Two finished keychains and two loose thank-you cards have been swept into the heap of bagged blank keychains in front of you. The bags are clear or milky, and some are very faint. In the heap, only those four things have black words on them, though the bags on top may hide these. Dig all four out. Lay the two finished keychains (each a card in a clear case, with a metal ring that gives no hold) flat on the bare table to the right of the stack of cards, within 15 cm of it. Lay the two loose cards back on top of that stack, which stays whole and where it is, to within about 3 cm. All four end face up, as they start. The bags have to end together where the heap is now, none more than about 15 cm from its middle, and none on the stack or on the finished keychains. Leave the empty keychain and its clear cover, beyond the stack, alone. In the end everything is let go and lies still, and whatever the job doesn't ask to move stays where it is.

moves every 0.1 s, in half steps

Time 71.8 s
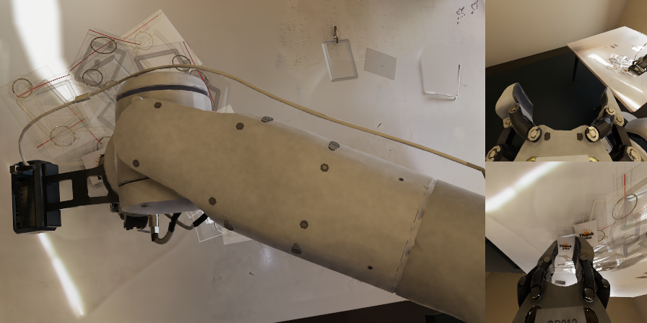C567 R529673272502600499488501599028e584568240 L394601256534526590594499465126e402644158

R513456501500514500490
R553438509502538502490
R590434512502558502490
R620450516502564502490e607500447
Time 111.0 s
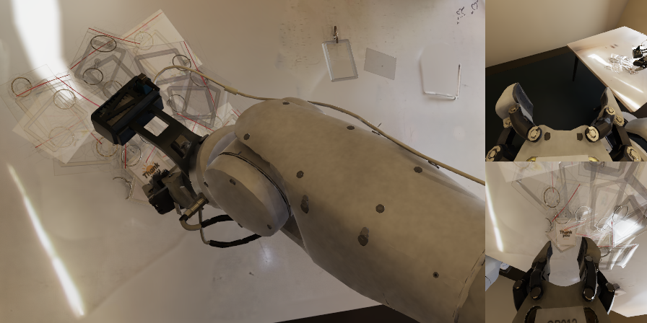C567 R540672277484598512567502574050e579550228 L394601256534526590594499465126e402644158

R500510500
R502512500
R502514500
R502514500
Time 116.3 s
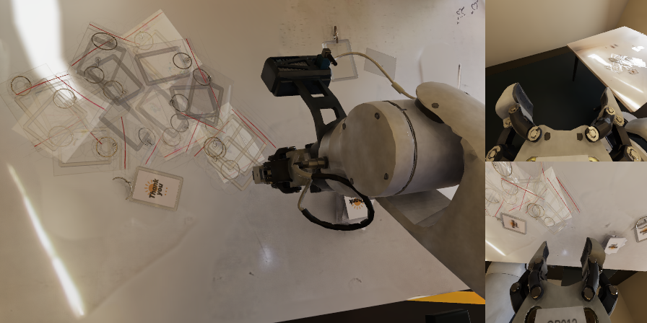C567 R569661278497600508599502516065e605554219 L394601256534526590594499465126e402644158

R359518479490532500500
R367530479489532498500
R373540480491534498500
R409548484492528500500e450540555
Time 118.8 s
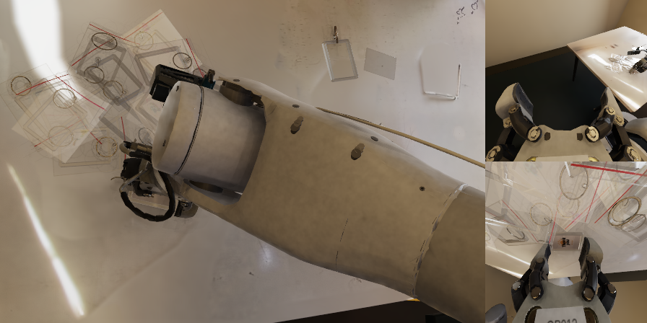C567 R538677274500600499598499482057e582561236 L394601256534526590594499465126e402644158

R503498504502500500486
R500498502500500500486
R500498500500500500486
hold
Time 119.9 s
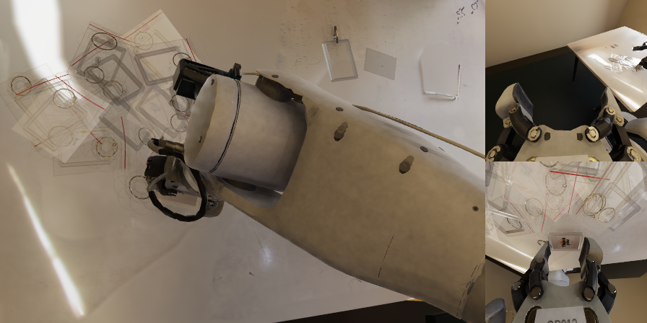C567 R546667273501600499599499483057e588555230 L394601256534526590594499465126e402644158

R625448494
R633462492
R637476490
R639484491
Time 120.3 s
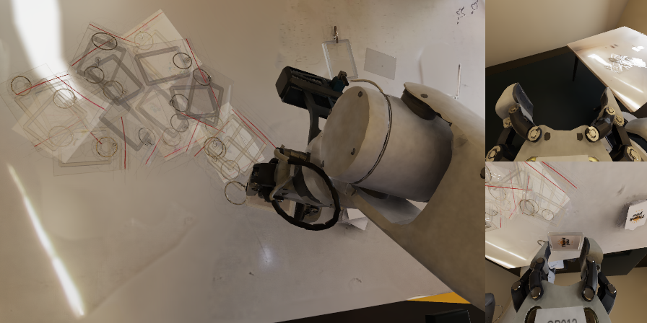C567 R573660271501600499599499484057e602551217 L394601256534526590594499465126e402644158

R639494489e576516445
R639498489e575526448
R635506492
R640512493
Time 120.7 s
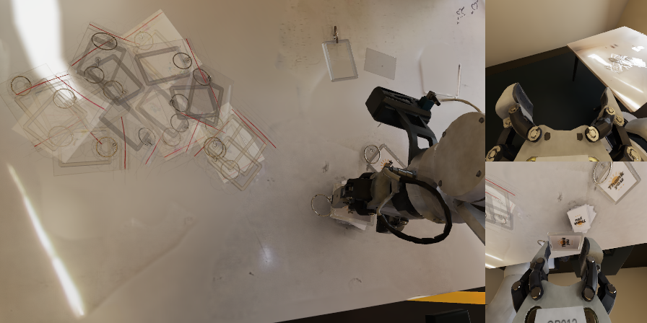C567 R601661269501600499599499484057e615554207 L394601256534526590594499465126e402644158

R639524491
R637530490
R618546489e543550489
R603558493e540556498
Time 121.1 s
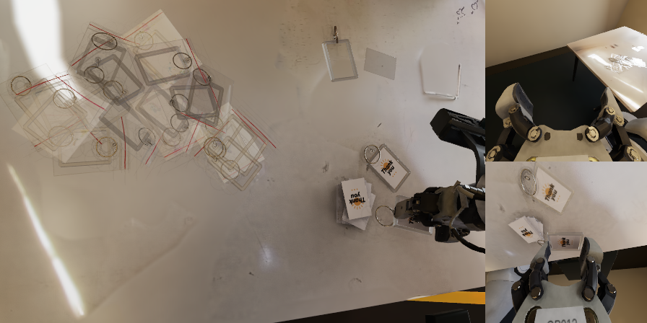C567 R627668268501600500599499483057e622561204 L394601256534526590594499465126e402644158

R558556494
R530546496
R508526498500500498514
R502510500500500498509
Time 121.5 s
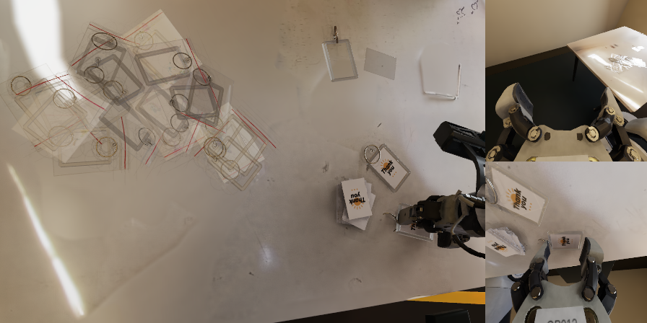C567 R633676267501600499598499482063e625567205 L394601256534526590594499465126e402644158

R500500502500500500505
hold
hold
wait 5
R500470500
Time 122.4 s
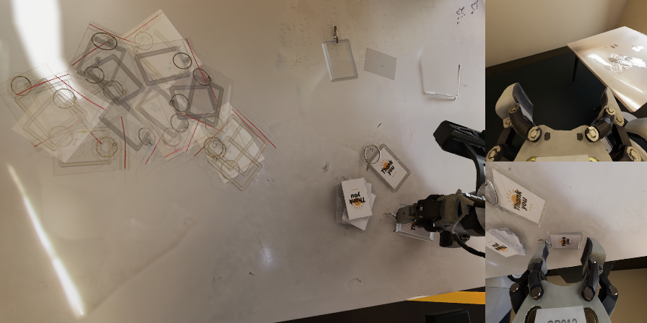C567 R633675267501600499598499482066e625566205 L394601256534526590594499465126e402644158

R500440500
R511406502502498500525
R520392498502500500525
R542406497504502499515
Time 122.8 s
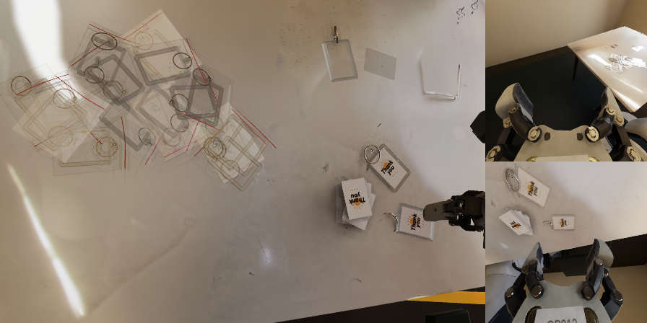C567 R635657266500600499599499483088e623560200 L394601256534526590594499465126e402644158

R560428494
R542464493
R515488501
hold
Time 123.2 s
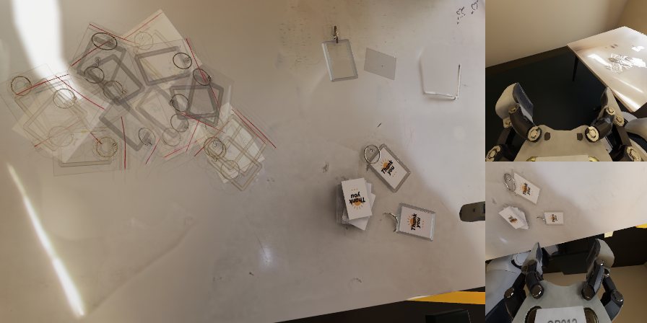C567 R641651265501600500598499482090e623558197 L394601256534526590594499465126e402644158

hold
hold
hold
hold
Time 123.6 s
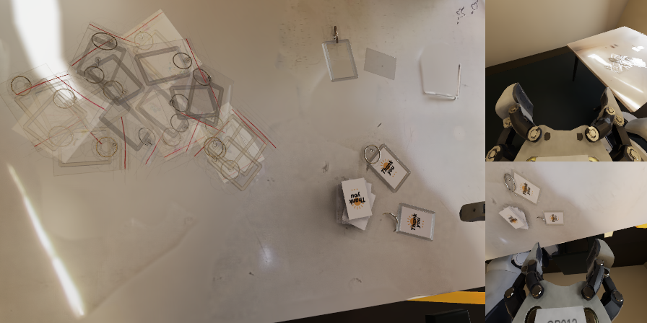C567 R642651265501600500598499482090e623558197 L394601256534526590594499465126e402644158

hold
hold
hold
hold
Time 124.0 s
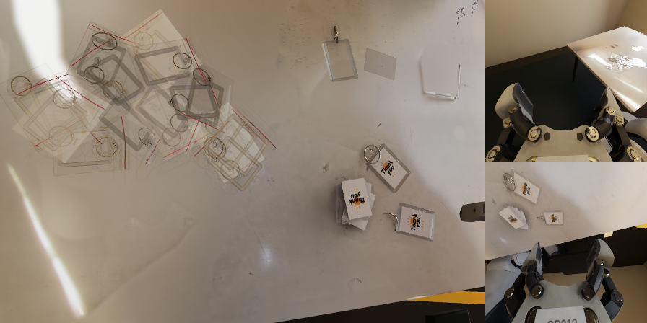C567 R642651265501600500598499482090e623558197 L394601256534526590594499465126e402644158

hold
hold
hold
hold
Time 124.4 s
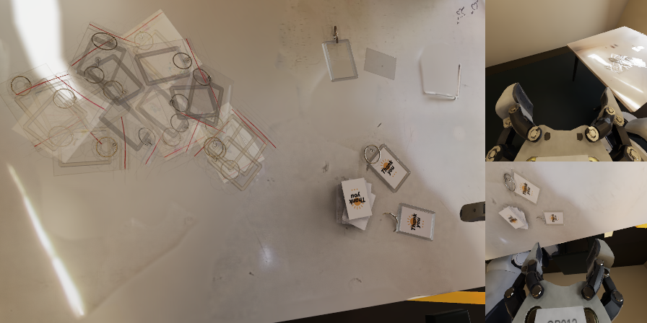C567 R642651265501600500598499482090e623558197 L394601256534526590594499465126e402644158

done
